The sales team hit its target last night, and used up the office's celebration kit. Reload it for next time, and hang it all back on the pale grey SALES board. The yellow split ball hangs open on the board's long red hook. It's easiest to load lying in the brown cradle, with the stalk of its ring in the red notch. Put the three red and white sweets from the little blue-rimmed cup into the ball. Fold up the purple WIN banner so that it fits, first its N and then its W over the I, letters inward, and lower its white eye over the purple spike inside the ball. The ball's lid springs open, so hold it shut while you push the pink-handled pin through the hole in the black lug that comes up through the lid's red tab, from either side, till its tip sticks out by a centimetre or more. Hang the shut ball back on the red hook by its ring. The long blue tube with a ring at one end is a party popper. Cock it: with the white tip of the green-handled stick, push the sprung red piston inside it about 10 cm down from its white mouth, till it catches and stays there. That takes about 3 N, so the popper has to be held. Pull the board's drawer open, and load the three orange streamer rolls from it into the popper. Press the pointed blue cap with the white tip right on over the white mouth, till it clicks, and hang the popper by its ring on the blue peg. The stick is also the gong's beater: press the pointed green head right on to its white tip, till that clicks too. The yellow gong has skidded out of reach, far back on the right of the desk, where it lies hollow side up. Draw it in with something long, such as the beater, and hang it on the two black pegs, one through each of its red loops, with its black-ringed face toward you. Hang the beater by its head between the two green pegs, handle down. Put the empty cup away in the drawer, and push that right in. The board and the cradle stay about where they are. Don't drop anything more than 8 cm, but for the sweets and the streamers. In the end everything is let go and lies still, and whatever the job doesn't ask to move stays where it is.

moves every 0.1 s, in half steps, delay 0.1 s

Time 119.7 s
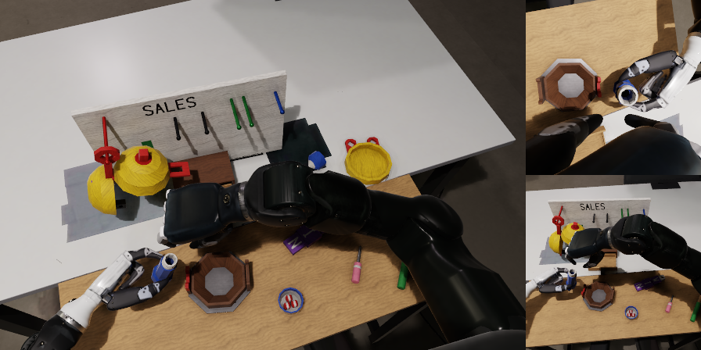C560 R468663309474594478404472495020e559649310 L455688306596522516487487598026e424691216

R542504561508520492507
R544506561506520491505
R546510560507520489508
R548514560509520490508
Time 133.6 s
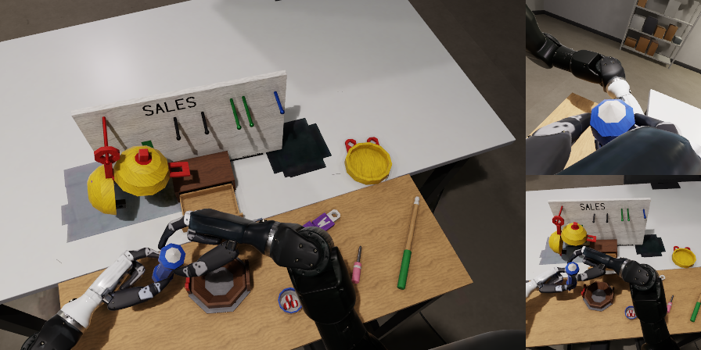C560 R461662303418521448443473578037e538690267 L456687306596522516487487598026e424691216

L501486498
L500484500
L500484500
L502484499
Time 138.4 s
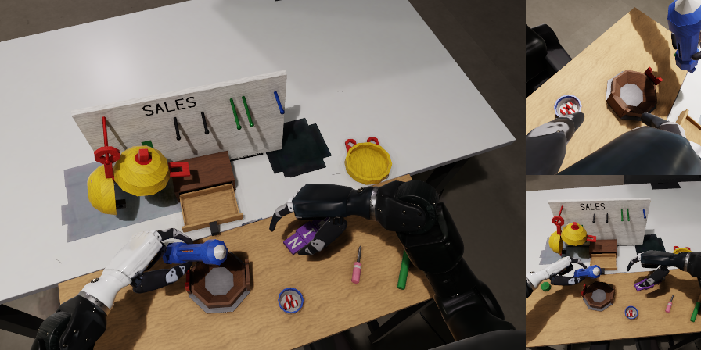C560 R510677316443565449422476557055e586685288 L467679311580555524496465593026e415682223

R568524524517496484495 L525492517513504520490
R564520523516494486495 L524492519513504520490
R558518517515494489500e571462504 L523492516514504518490
R534508511510496494500e562462508 L515494512510502511490
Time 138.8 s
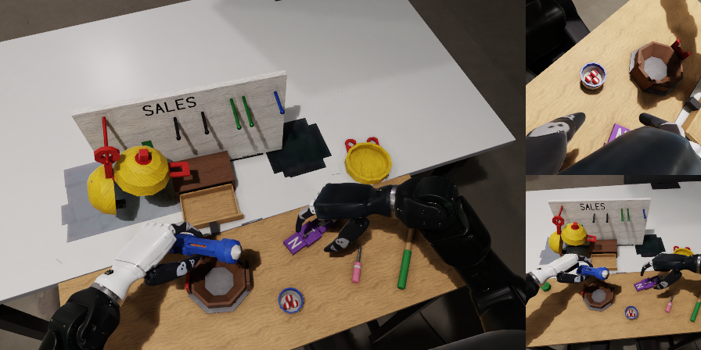C560 R521684319453575453417479551052e600680289 L471679314571565527505457590026e415680227

R536506513510498492500 L514494510506502508490
R530500512510496494500 L514494510508502508490
R524498510509496498500 L514494510508502508490
R518498509509498498500e538468504 L513496507507502506490
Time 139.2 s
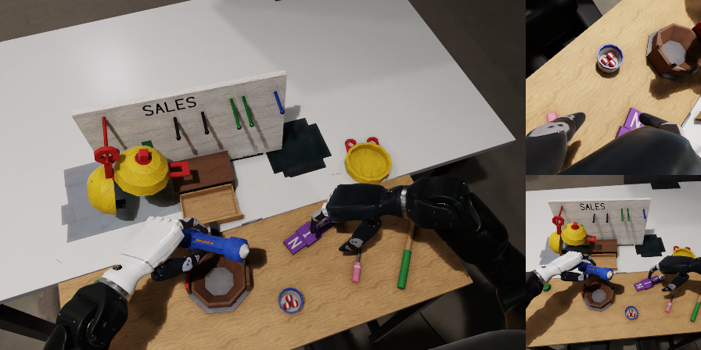C560 R528687321459580456414483548052e609675289 L473678316567568530509453588026e416679230

R515498506508498500500e538466506 L511496507505502505490e512510509
R519496507507498498500 L509496506505500505490e514512508
R513490507506498500500 L512494503505502503490
R507490504506496502500 L510498503
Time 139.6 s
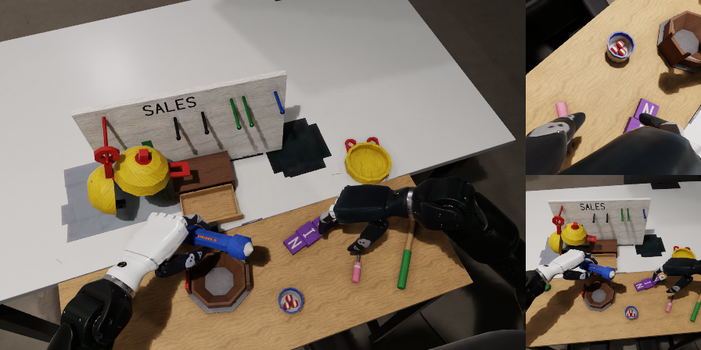C560 R532690322462582458413484548052e614671289 L474678318564570532511451586026e417680231

R507490504506496502500 L510498503503502505490
R505490505506498502500e515482504 L510498503505502505490
R499488504e511482505 L508498502e512510503
R497486503 L506500502e512510503
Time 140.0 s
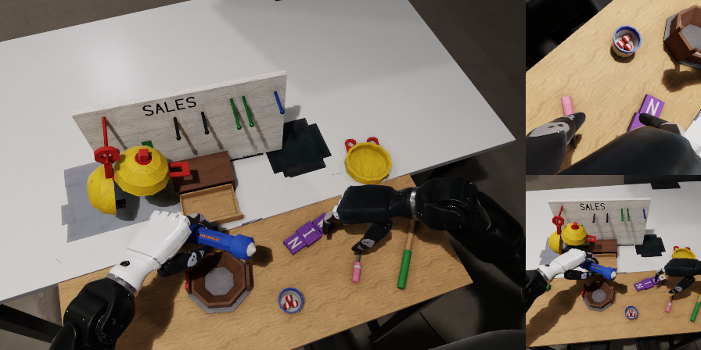C560 R535691322464584459412485546052e616670289 L474677318562571533513449585026e418680232

R493482504503498505500 L506500500
R491482502503498505500
R493482502503500505500
R494484500503498505500
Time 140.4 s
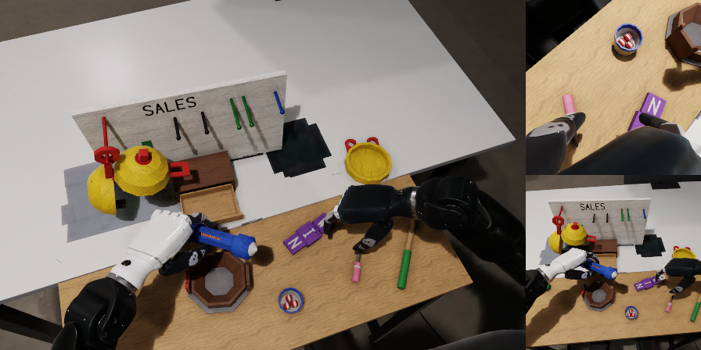C560 R535691323465584459412485546052e616669290 L475677318562571533513449585026e419681232

R496488501
R496492501
R498494501
hold
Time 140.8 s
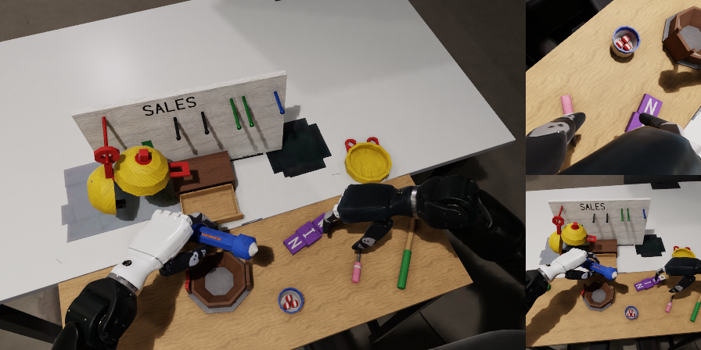C560 R534690323464584459412484545052e616669290 L475677318562571533513449585026e419681232

hold
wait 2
R525514507508498494495 L506498508506502508490
R552528514514494487495 L512496516512502518490
R564534517512496485500 L518494517514504518490
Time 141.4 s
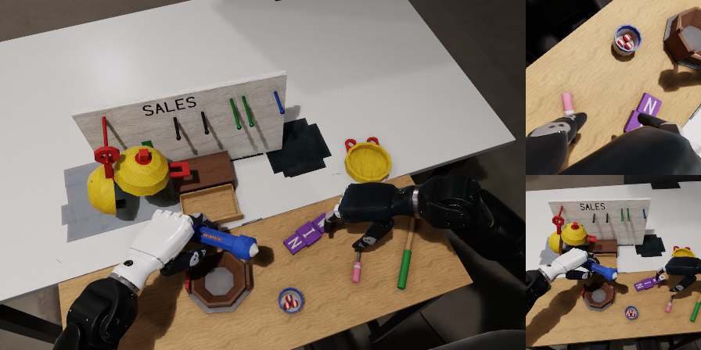C560 R536690323466586462411483542048e618668289 L475678319559573535516447584026e419681233

R568538516511498482500 L522488518514504518490
R568542516513496481500 L520488520515504521490e518502527
R565540513511496482500 L520488518516506519490e521506524
R565540511511496482500e538466487 L522490518514506516490
